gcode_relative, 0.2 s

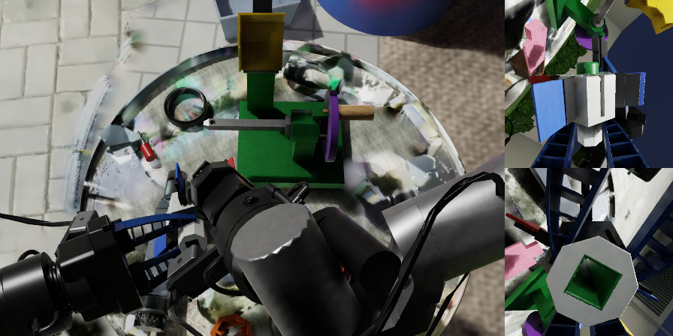R 392 81 155, 59 32 -74, 38 70 61, 9. L 315 112 175, 44 -90 -3, 59 26 77, 30. Camera 126 34 797, 41 1 -91, 3 -100 0

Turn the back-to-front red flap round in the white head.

T1 G91 G1 X-2.2 Y3.1 Z-2.0 A0.0 B0.0 C0.0 S0.0
T2 G91 G1 X0.0 Y0.0 Z0.0 A0.0 B0.0 C0.0 S0.0
